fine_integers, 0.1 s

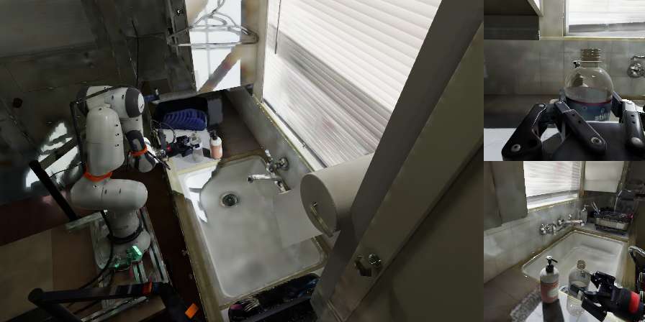R 432 347 141, 99 -10 10, -10 -99 -1, 63. Camera 132 -757 1091, 33 64 -70, 89 -46 0
43193,34729,14073,20604,-1136,22733,6289

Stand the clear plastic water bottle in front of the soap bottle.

43137,34616,13928,20592,-1094,22697,6263
